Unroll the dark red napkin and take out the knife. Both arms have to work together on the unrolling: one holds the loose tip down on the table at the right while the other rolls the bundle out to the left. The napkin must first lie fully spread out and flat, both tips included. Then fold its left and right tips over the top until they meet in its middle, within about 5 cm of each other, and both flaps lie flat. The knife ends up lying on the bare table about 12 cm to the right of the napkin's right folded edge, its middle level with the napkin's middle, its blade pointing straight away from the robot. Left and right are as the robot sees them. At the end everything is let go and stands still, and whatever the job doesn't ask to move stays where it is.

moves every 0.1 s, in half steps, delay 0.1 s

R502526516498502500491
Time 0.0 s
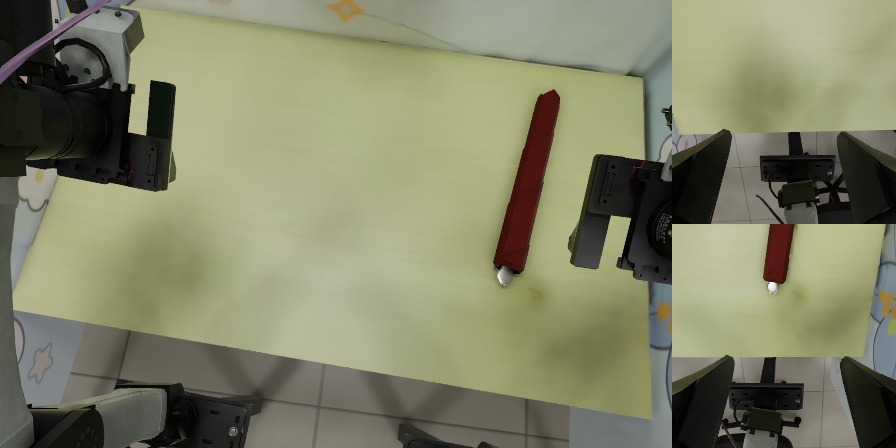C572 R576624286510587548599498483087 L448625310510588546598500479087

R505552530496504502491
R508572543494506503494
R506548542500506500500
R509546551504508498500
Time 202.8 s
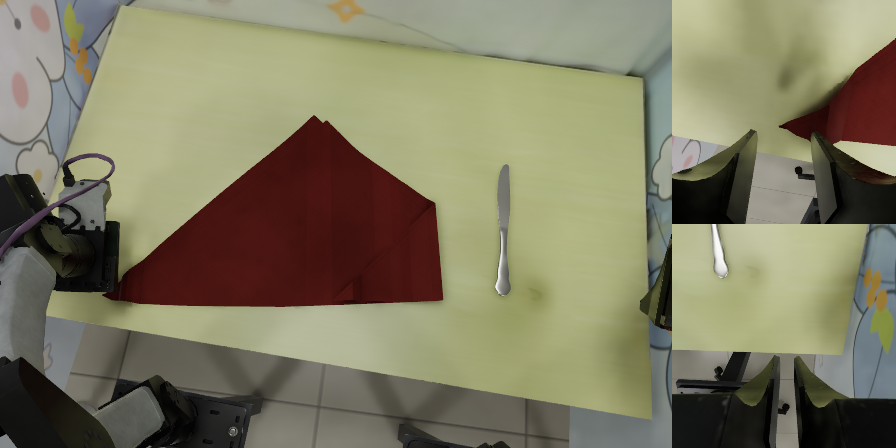C572 R597648274506592539599500486011 L411692292490596527599511497044

L509534475495494494500
L502532480497496494500
L498532484498496496500
L498530484497496494500
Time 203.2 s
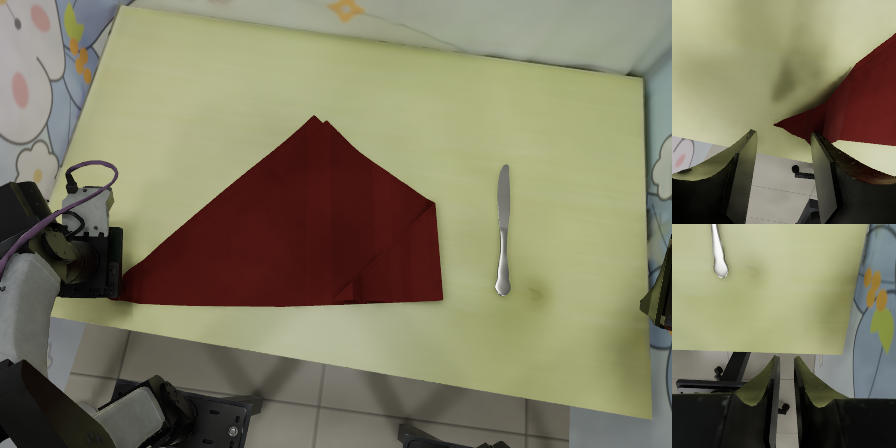C572 R597648274506592539599500486011 L412694290490596526599510499044

L502534484495498494500
L504538481493498495500
L506536481493498493500
L506532479493498493500
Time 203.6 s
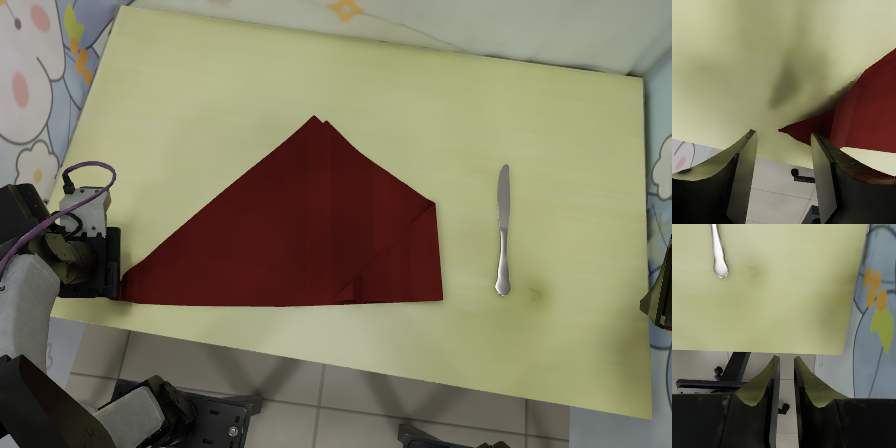C572 R597648274506592539599500486011 L411695291490596527599511500044

L506526481495500494500
L506524481495500494500
L508524479493500493500
L508524479493500493500
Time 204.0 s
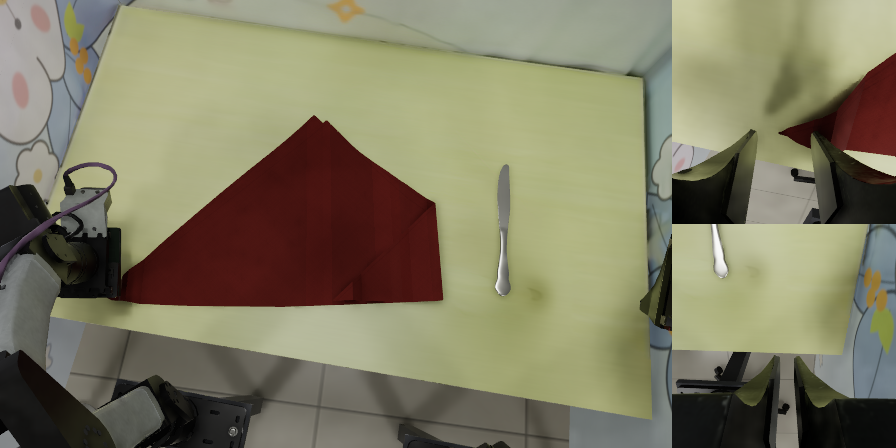C572 R597648274506592539599500486011 L410696290489596527599511500044

L508522483495500494500
L509514489497502494500
L506506497
L504502500
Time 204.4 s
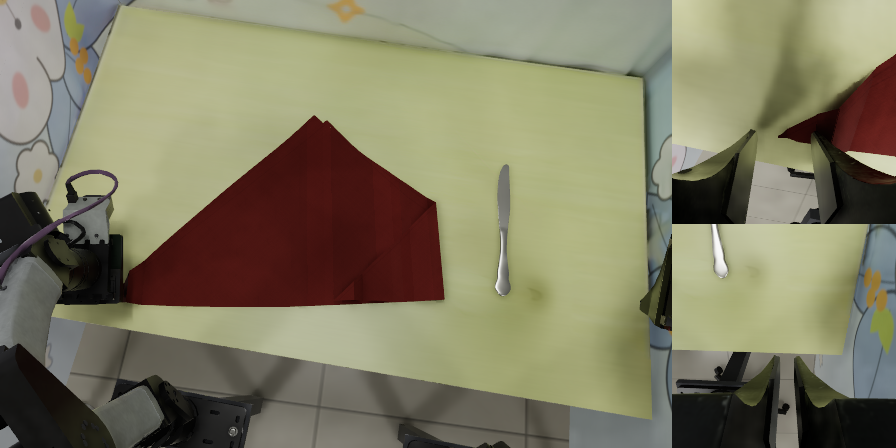C572 R597648274506592539599500486011 L411698288491597525600509501044

L504502500
L504502500
L504502500
L504502498
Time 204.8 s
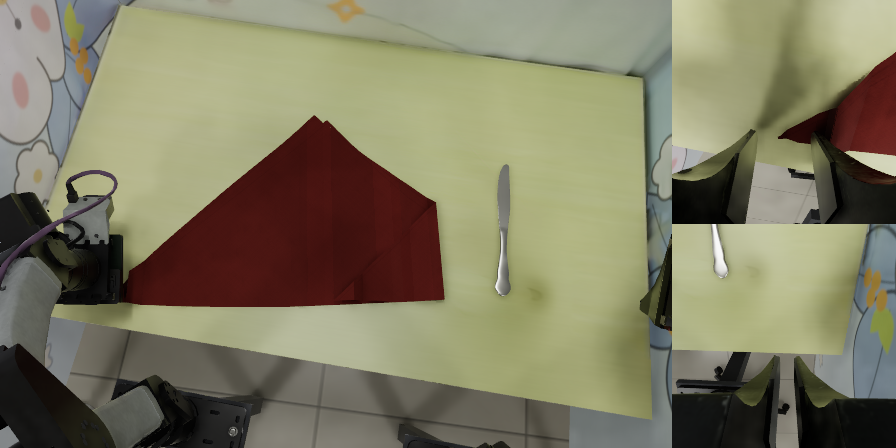C572 R597648274506592539599500486011 L411698288492596525600509500044

L504502498
L504502498
L504502498
L504502498
L504502498
L502490498
L500478498
L504470500
L508462501
L512466501
L513468505503498506500
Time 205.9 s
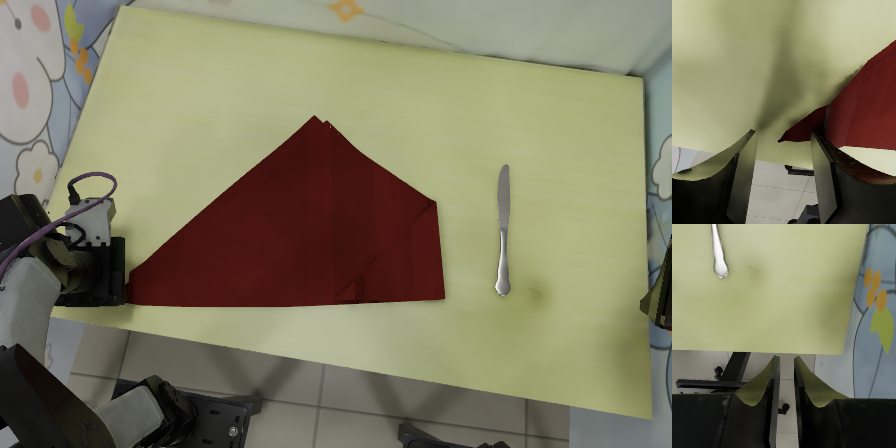C572 R597648274506592539599500486011 L413698287495597523600505500044

L507470511505498508500
L501480510505496508500
L495490507503494508500
L494492505503496508500
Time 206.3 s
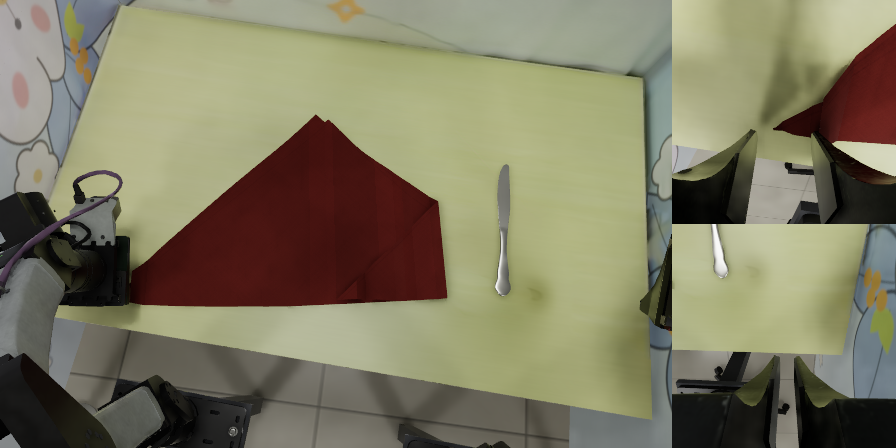C572 R597648274506592539599500486011 L415697287495597524600505499044

L492498505503496508500
L489500507503496508500
L487498509505496510500
L487498509503496508500
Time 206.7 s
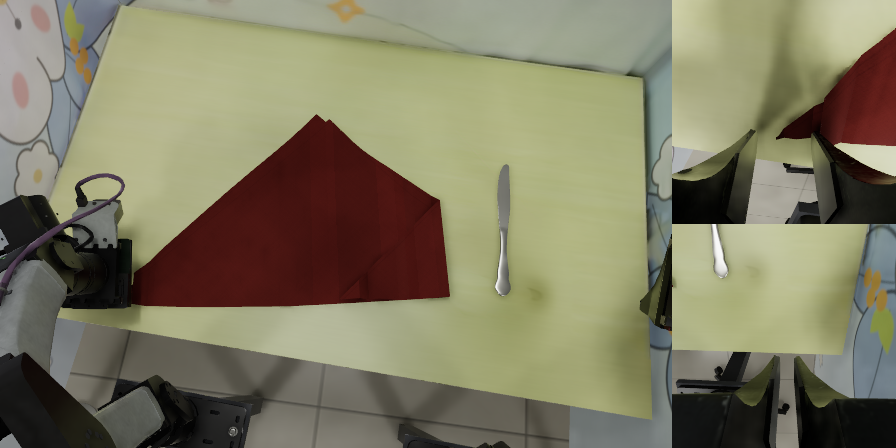C572 R597648274506592539599500486011 L415698286496597523600505499044

L487500509503496508500
L487500509503496508500
L487500509503496508500
L487500509503496508500
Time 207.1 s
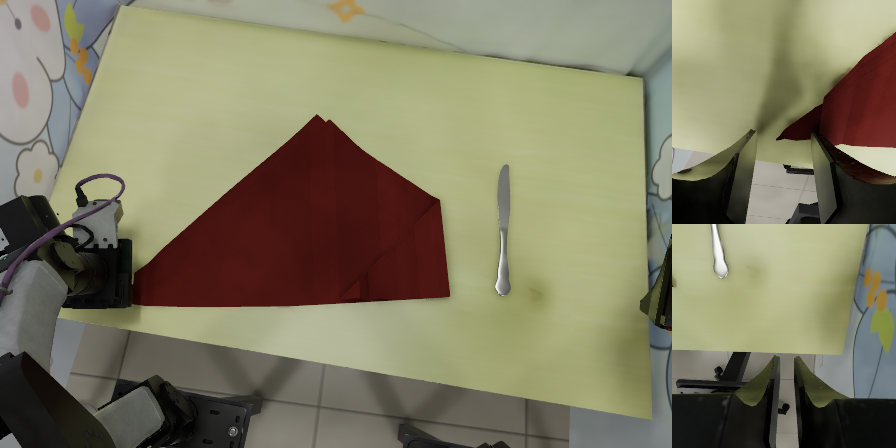C572 R597648274506592539599500486011 L415699286496597523600505499044

L487498509503496508500
L487498509503496508500
L487498509503496508500
L487498509503496508500
L489498509503498508500
L489498509503498508500
L489498509503498508500
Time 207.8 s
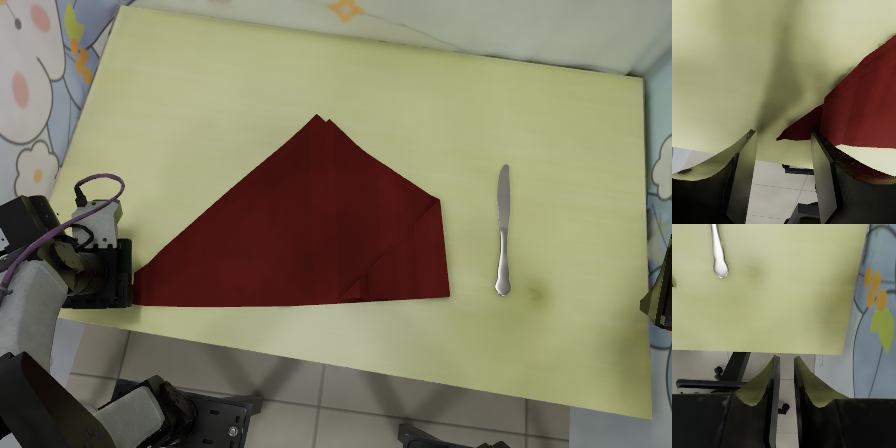C572 R597648274506592539599500486011 L415699286495597523600505500044

L489498509503500508500
L489498509503500508500
L489498509503500508500
L495488507503500508500
L498478502503500508500
L496470502503500506500
L496460500503500506500
L494458501503500506500
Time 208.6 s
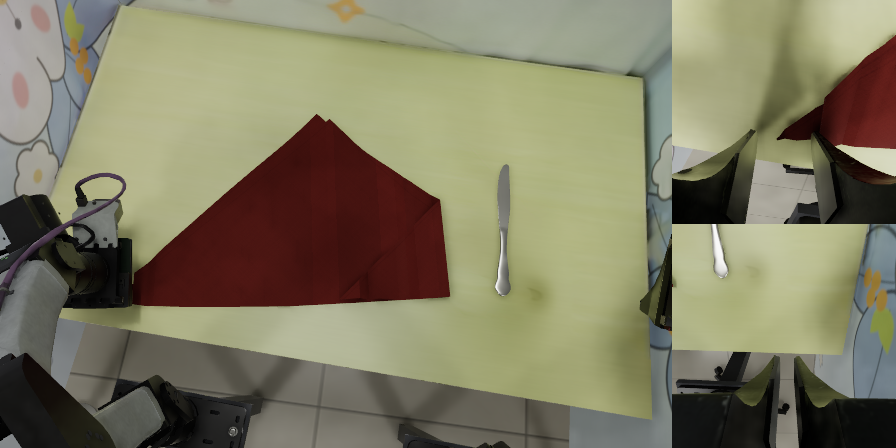C572 R597648274506592539599500486011 L415698286494597523600506500044

L492454503503500506500
L494458503503494492500
L494460505504490478500
L502466504504492463500
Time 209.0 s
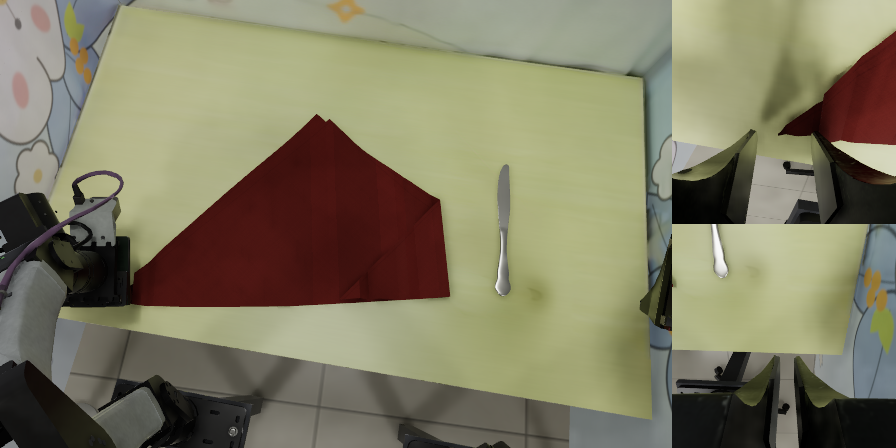C572 R597648274506592539599500486011 L415696287495597524600505502044

L512474501501498454500
L524480498501504448500
L530478497502508445500
L528478499504508445500
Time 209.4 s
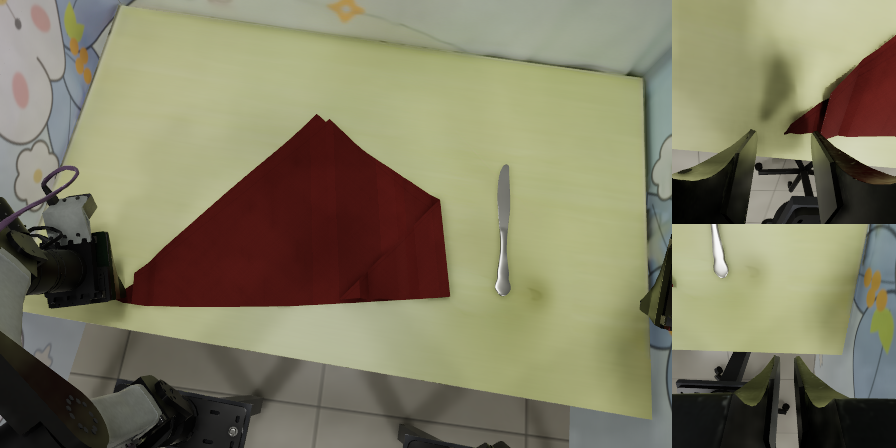C572 R597648274506592539599500486011 L414696287512596525599485508044

L526478499506510445500
L524482502506510459500
L522484502507508473500
L520486500506508483500
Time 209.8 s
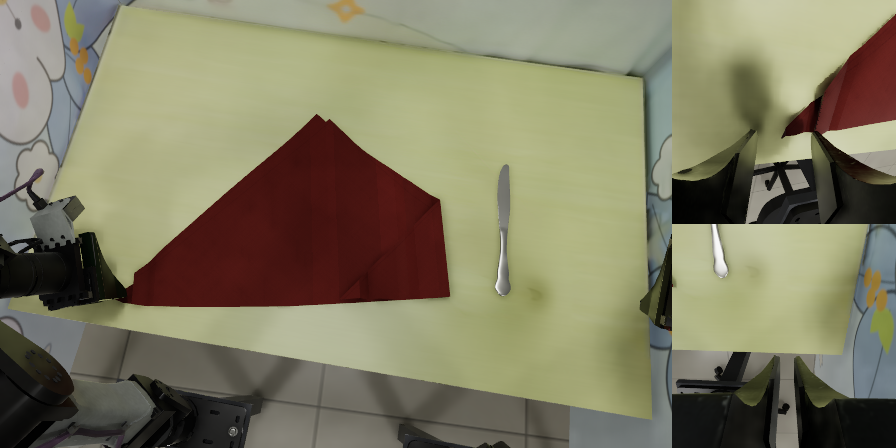C572 R597648274506592539599500486011 L414697287532591526593465508044

L520490498505508487500
L522494498503506488500
L520494498503506488500
L520494498503506488500
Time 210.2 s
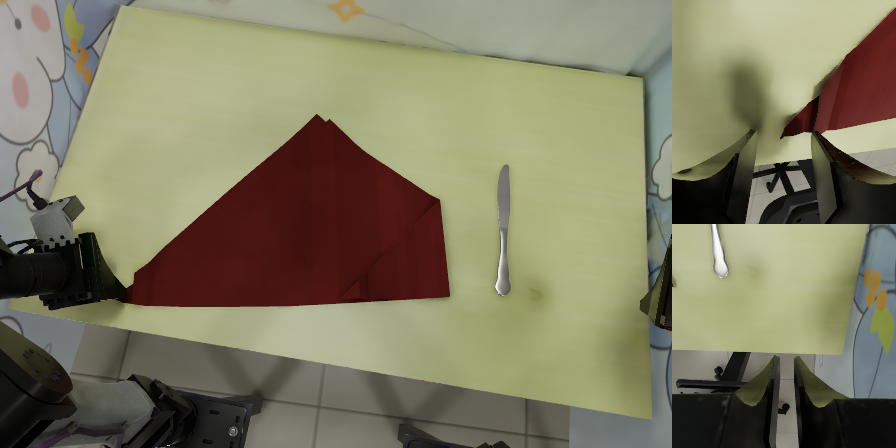C572 R597648274506592539599500486011 L414697288533591527593464507044

L520494498503506488500
L520494498503506488500
L520494498503506488500
L520494498503506488500
L520494498503506488500
L520494500503506488500
L520494498503506488500
L520494498503506488500
L520494498503506488500
L520494500503506488500
L520494498503506488500
L512488499503506488500
L504484502503506488500
L510484501501506488500
L516484500501506490500
L524486498503506490500
L532488497503504488500
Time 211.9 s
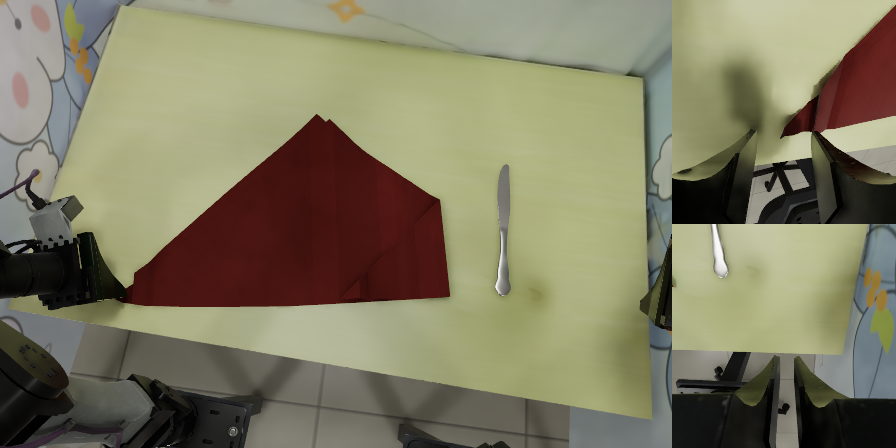C572 R597648274506592539599500486011 L414697288535590526592463507044

L538490494503504486500
L544490494502504484500
L548490493502504482500
L550488493502504480500
L551486491502504480500
L553482491500504480500
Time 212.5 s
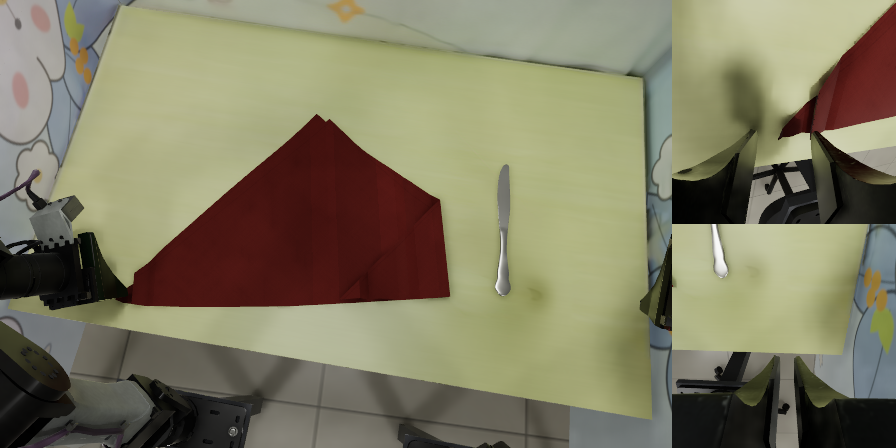C572 R597648274506592539599500486011 L415697288535590528592462506044

L553480489500504482500
L551478487498504484500
L549476487496504484500
L545474487497502486500
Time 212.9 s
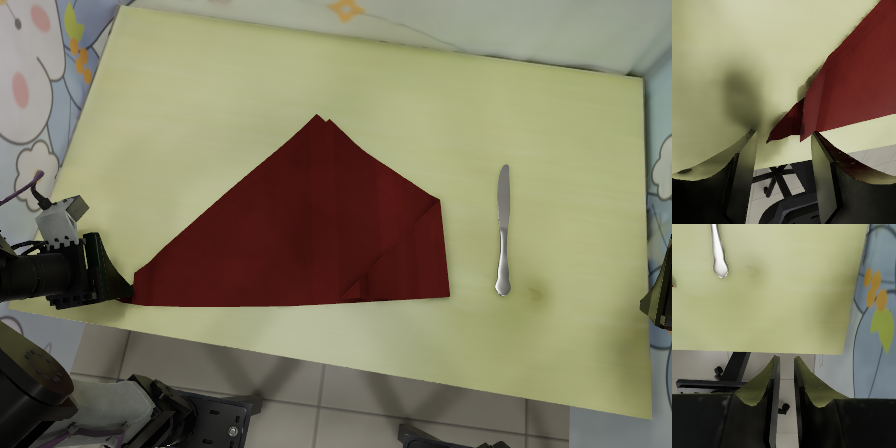C572 R597648274506592539599500486011 L418696288537588529591460505044

L539474488497502486500
L535474486497500488500
L533474487497500488500
L531474487497500488500
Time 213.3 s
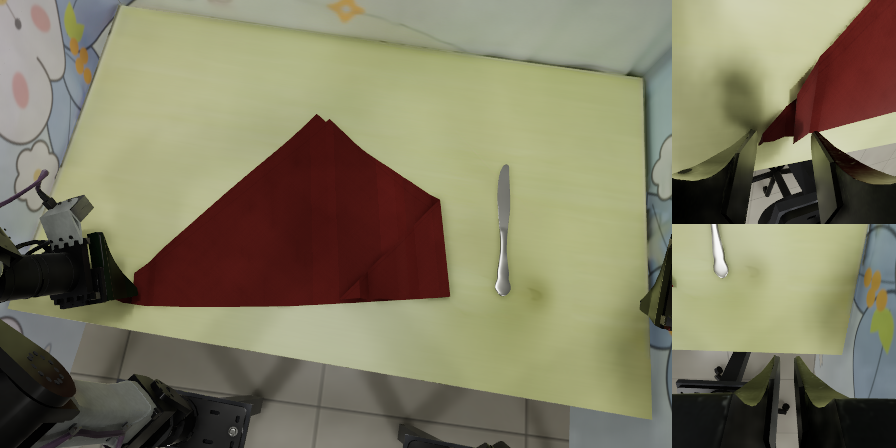C572 R597648274506592539599500486011 L419696288538588528591459504044

L531474487497502488500
L531474487497502488500
L527476489497500490500
L521480490497500492500
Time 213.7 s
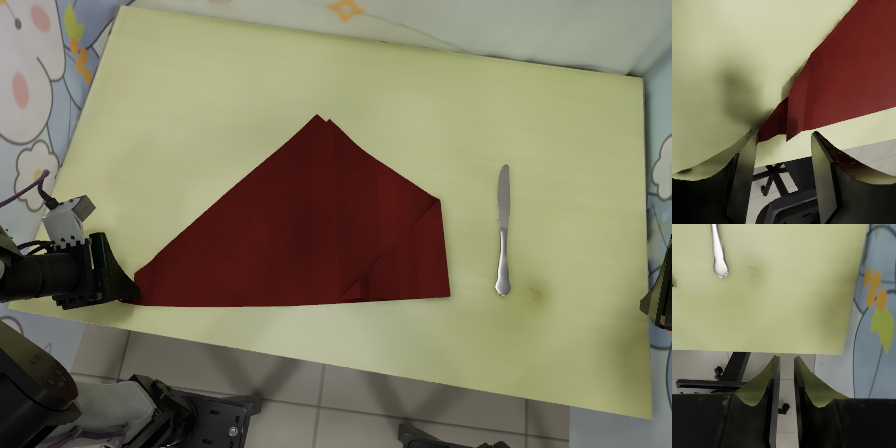C572 R597648274506592539599500486011 L421695288540587528590457504044

L513488491497500494500
L507494493
L502498498
hold
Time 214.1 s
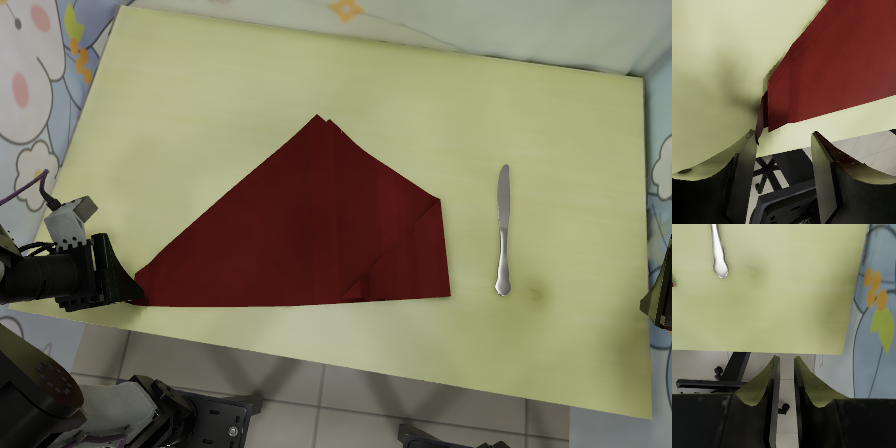C572 R597648274506592539599500486011 L423693286543586527589454504044

L496500502
L496500502
L496500502
L496500502
L496500502
L496500502
L496500502
L496500502
L488502503501500506500
L482504504501500508500
L480504504501500508500
L481510506499500514500
L481516506500500520500
L481522506500500524500
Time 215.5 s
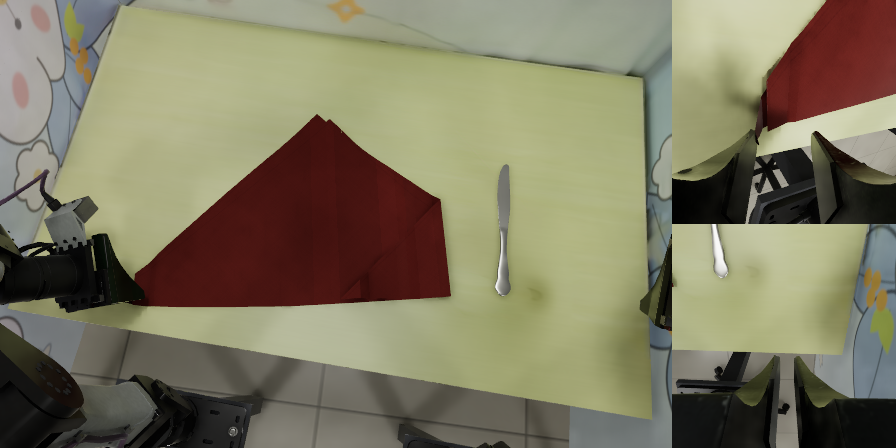C572 R597648274506592539599500486011 L423693287542587527589455504044

L486520501498500520500
L488518497497498514500
L488516497497498510500
L490514497497498508500
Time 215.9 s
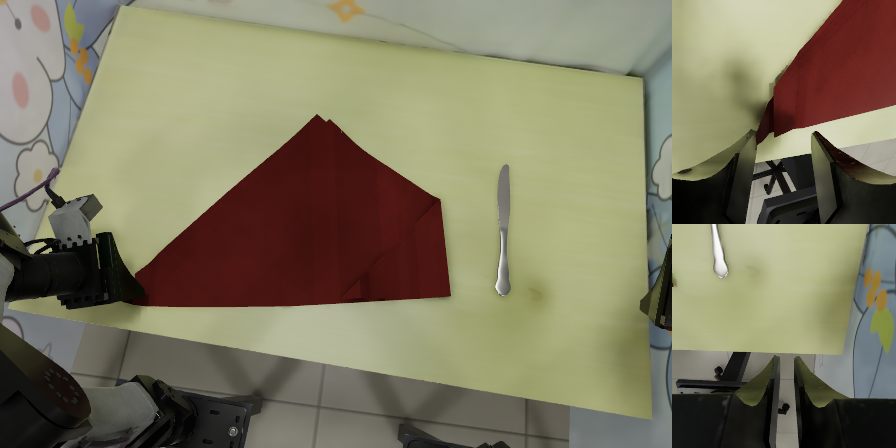C572 R597648274506592539599500486011 L422694287537589527592461503044

L490512497497498508500
L490510497497498508500
L492510497497498506500
L494508497499498506500
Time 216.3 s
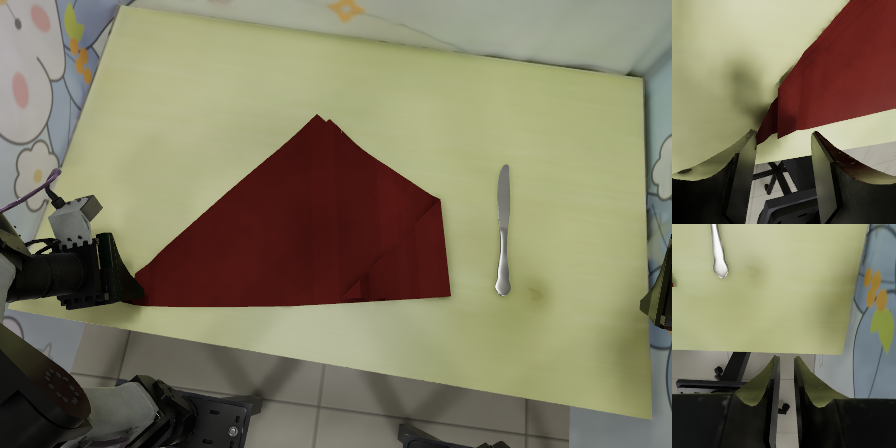C572 R597648274506592539599500486011 L422695287536589527592462504044

L494506499
L496502498
hold
hold
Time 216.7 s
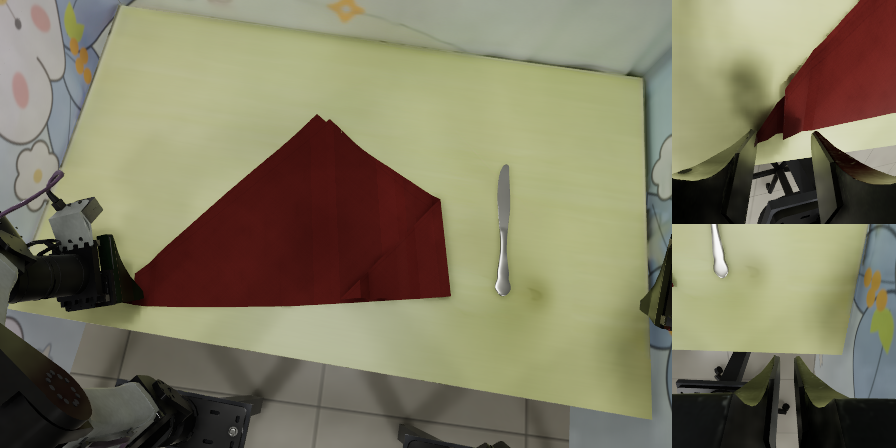C572 R597648274506592539599500486011 L421696287533590527593464505044

hold
hold
L500500500499500494460
L500498498499500490460
L500498498499500490474
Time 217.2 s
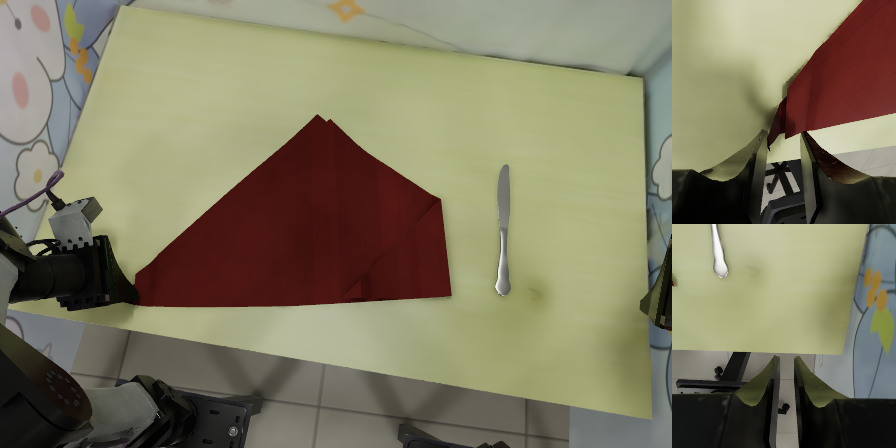C572 R597648274506592539599500486011 L421696287533590527593464505014

L502498500501502488500
L502500500501502488500
L502498502501502488500
L502498502499502490500
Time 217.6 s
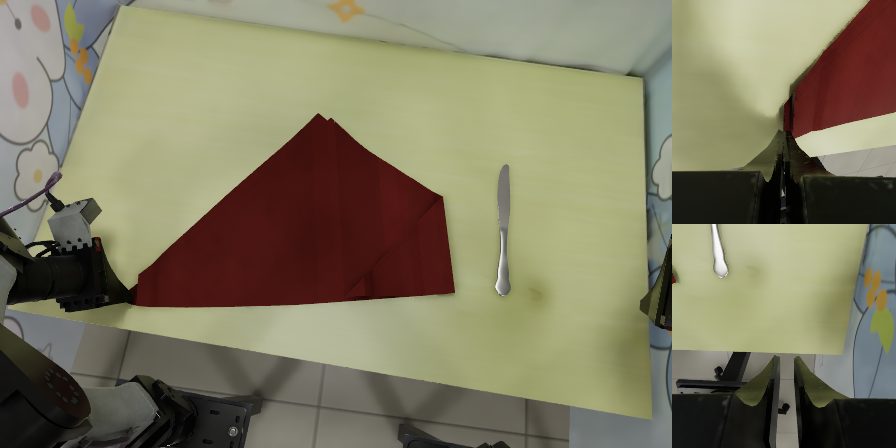C572 R597648274506592539599500486011 L421696287534590527593463505001

L502496502499502490500
L504498502499502492500
L504498500499502494500
L504498498
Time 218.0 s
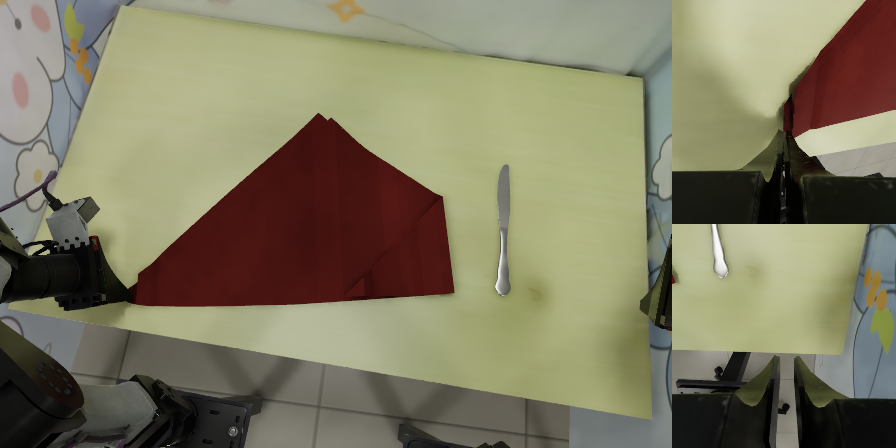C572 R597648274506592539599500486011 L421696287537589527592461504001

hold
hold
hold
hold
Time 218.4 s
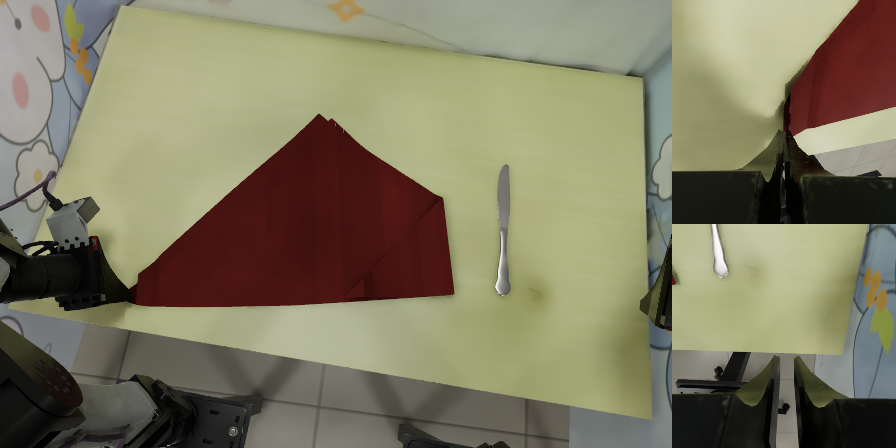C572 R597648274506592539599500486011 L421696287538588527591459504001

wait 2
L493500511500502504500
L488500519501506508500
L481500530499508514500
L479500532500510516500
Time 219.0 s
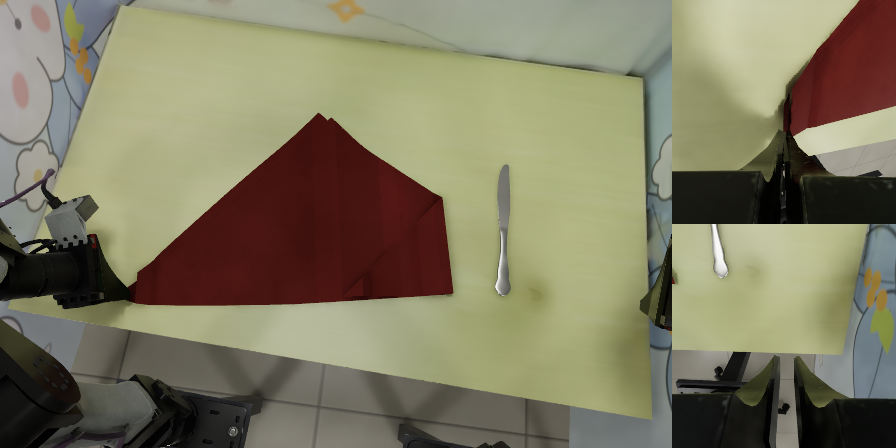C572 R597648274506592539599500486011 L420696288538589527591460503001

L476502539500512522500
L470504541499512526500
L466504546501510528500
L461506548501510530500
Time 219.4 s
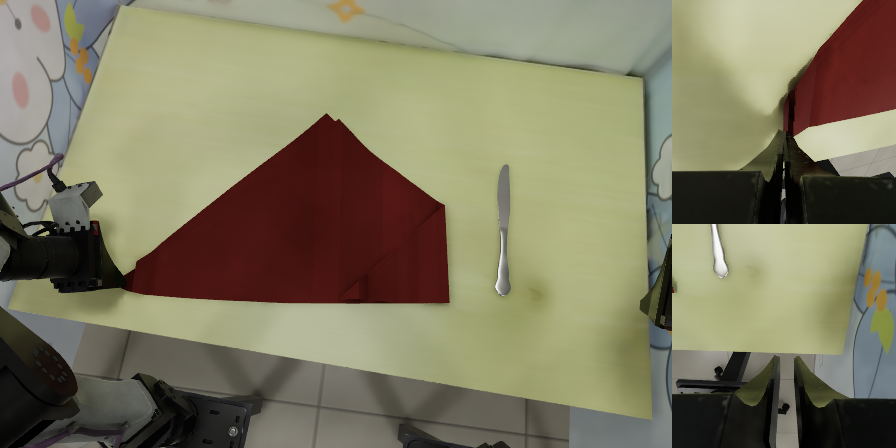C572 R597648274506592539599500486011 L418695293534591524594465496001

L467506535501506526500
L463506532503504526500
L463506528503502526500
L459504528503502528500
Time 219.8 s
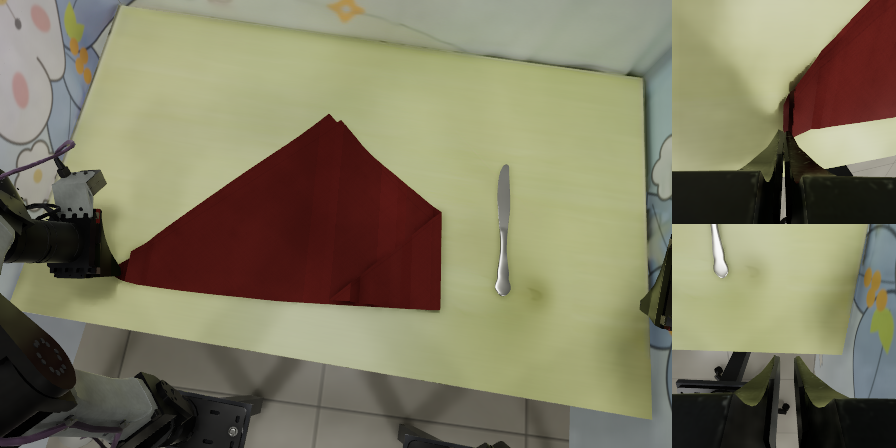C572 R597648274506592539599500486011 L415695297528593522596473492001

L464504526504502524500
L466504526504502522500
L468504525504502522500
L467504530504504524500
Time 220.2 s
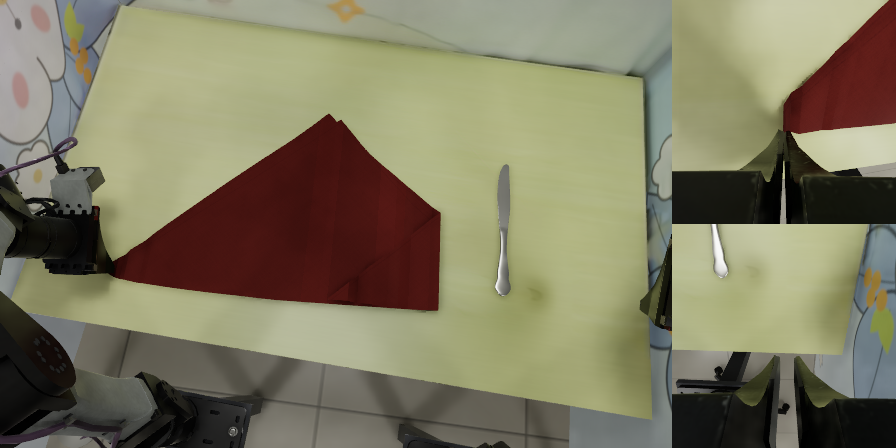C572 R597648274506592539599500486011 L413695298523595522597478491001

L465502532506504523500
L463502532506506523500
L467502528506504521500
L472502523506502519500
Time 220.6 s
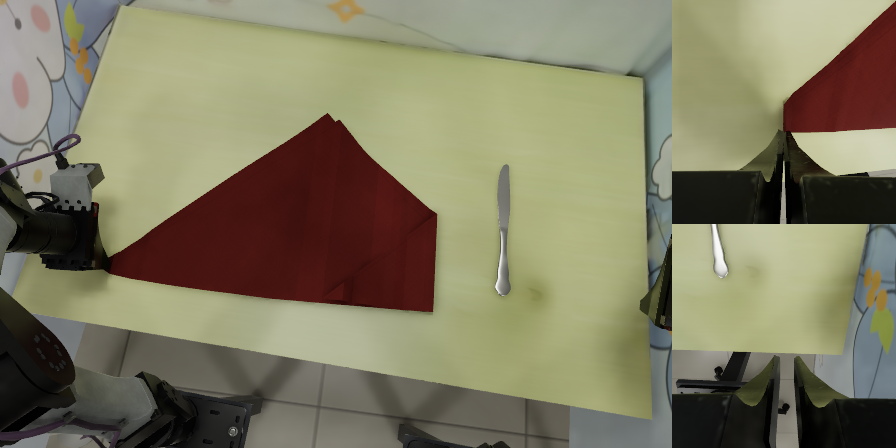C572 R597648274506592539599500486011 L411696300519596522598483489001

L478502520504502516500
L480502518504502516500
L480500518505502514500
L480500518505502514500
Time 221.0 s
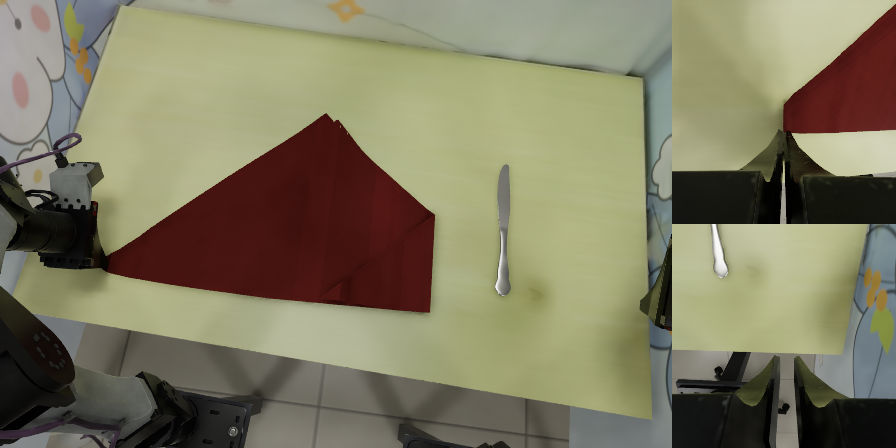C572 R597648274506592539599500486011 L410696300517596522598485488001

L484500516505500512500
L487500513503500510500
L493500509
L496500504
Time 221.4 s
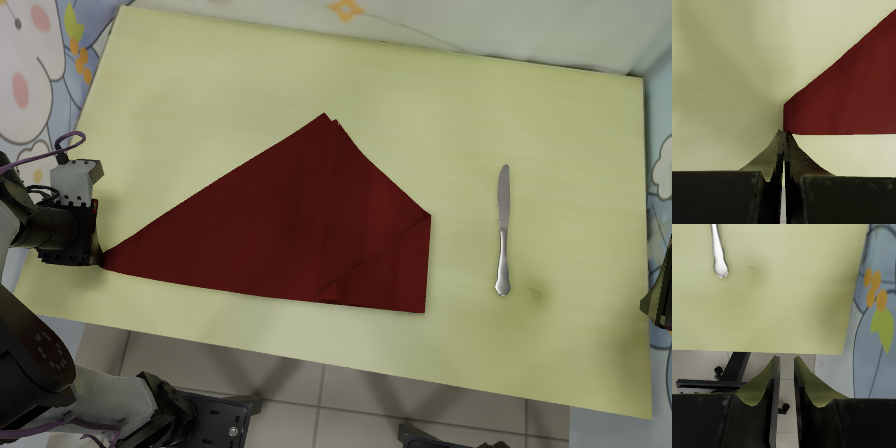C572 R597648274506592539599500486011 L408696302513597523599490487001

hold
hold
hold
hold
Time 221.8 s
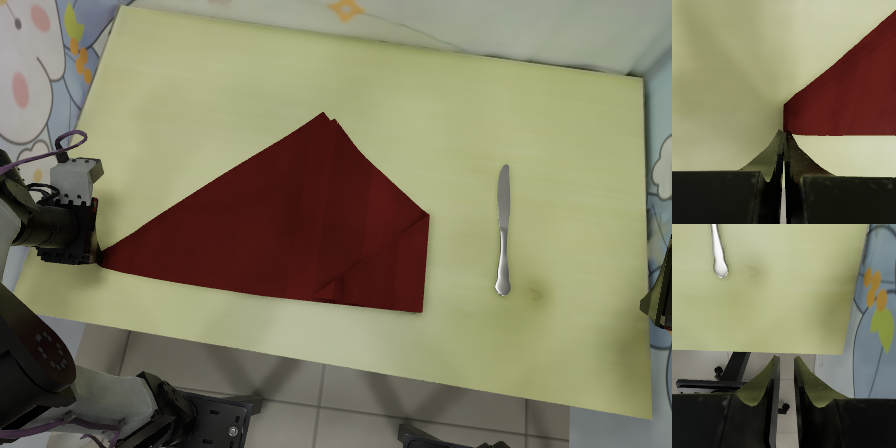C572 R597648274506592539599500486011 L408696302512597523599491487001

L516484496
L528468495500498502500
L550444493501498508500
L567420487503498512500
L584408477501496514500
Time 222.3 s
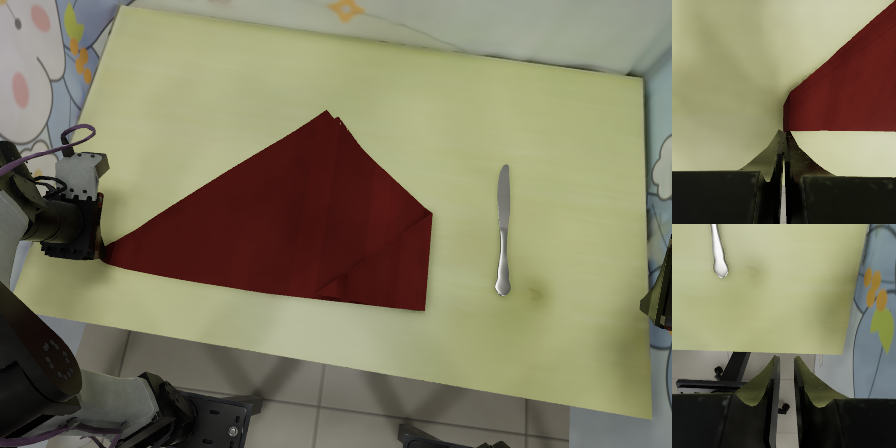C572 R597648274506592539599500486011 L411692304508597524599495485001

L591412465499494514500
L594418458496492517500
L592420456494490519500
L590420457494488525500
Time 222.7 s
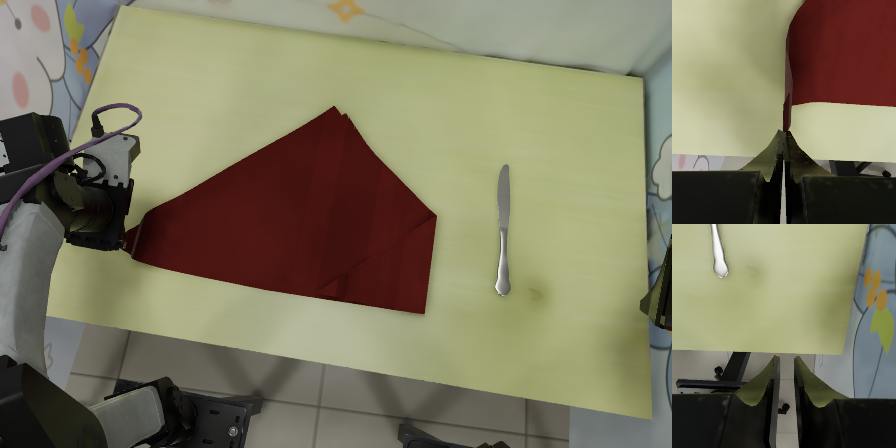C572 R597648274506592539599500486011 L426677304500596529598506481001

L586416461499484532500
L576428460501482534500
L566440461504480536500
L543454463503478532500
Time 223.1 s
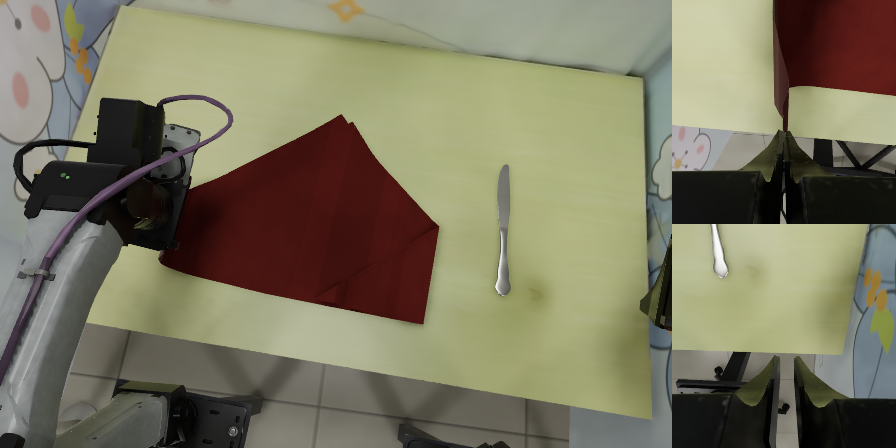C572 R597648274506592539599500486011 L444666301488595529596519478001

L541472468504478536500
L546490473504480538500
L548504477504482538500
L548516477506482538500
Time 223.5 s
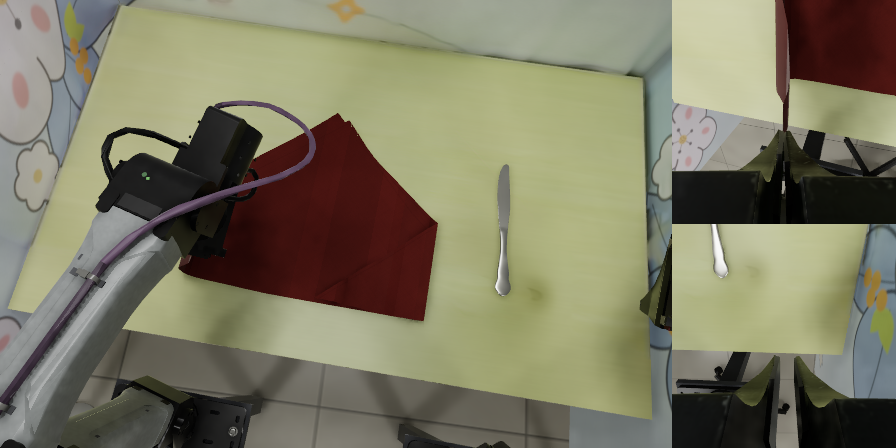C572 R597648274506592539599500486011 L456663298473591531592534480001

L542522478508482539500
L540522480508484537500
L539530484508486535500
L531530485509488533500
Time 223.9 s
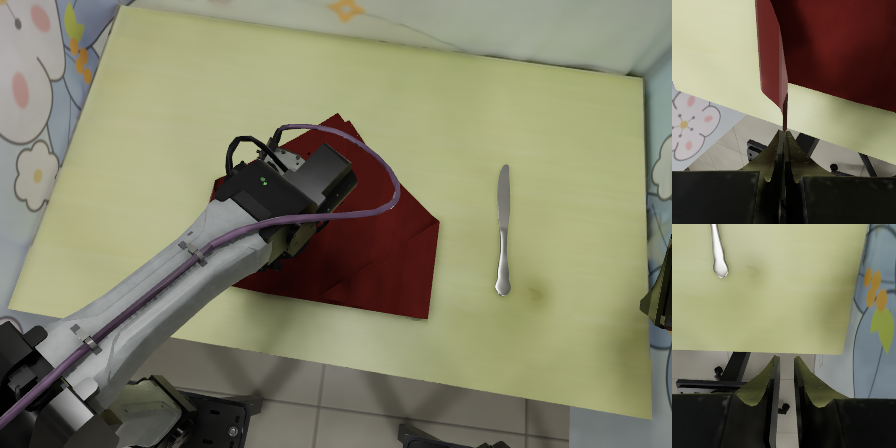C572 R597648274506592539599500486011 L469669296458585532586548483001

L525530485507490531500
L509516489507490525500
L501512492506492521500
L495510492504494520500
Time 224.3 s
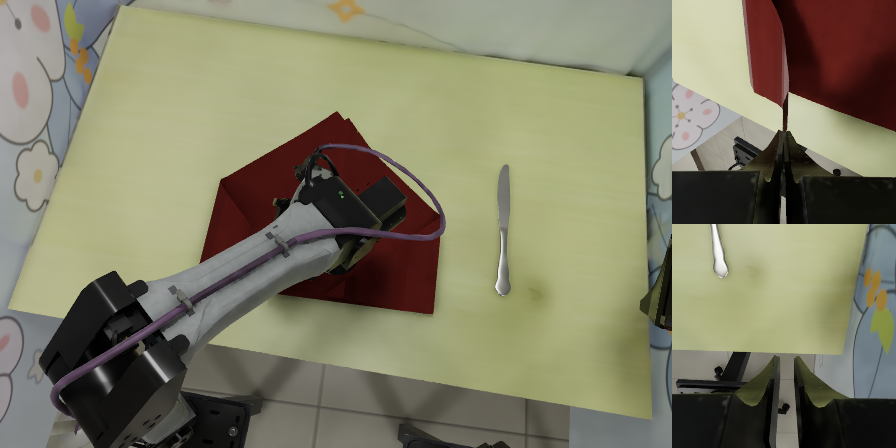C572 R597648274506592539599500486011 L476676295449580533581557487001

L497510490502496520500
L495510490500498520500
L493506491500498518500
L489502491500498518500
